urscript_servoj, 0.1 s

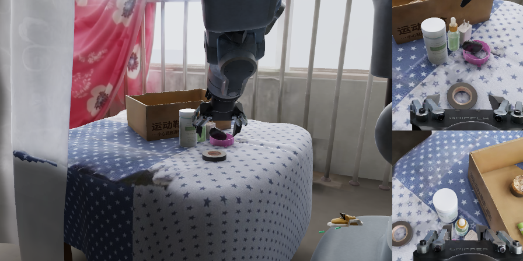R joints 56 61 -113 108 124 -13 18, 508 -49 137, 38 32 -87, 64 -77 0, 36. L joints -27 -26 99 -118 -71 11 -7, 401 100 71, 39 -55 -74, -82 -58 0, 77. Camera 38 789 298, 50 -82 -27, -85 -52 0
servoj([0.9804, 1.0707, -1.9668, 1.8795, 2.1674, -0.2346, 0.3150]) # right
rq_move(165) # right
servoj([-0.4737, -0.4545, 1.7218, -2.0543, -1.2422, 0.1922, -0.1278]) # left
rq_move(64) # left

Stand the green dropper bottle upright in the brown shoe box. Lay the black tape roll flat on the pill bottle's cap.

servoj([0.9621, 1.0814, -1.9656, 1.8681, 2.1649, -0.2220, 0.3163]) # right
rq_move(163) # right
servoj([-0.4584, -0.4764, 1.7217, -2.0332, -1.2441, 0.1761, -0.1323]) # left
rq_move(63) # left
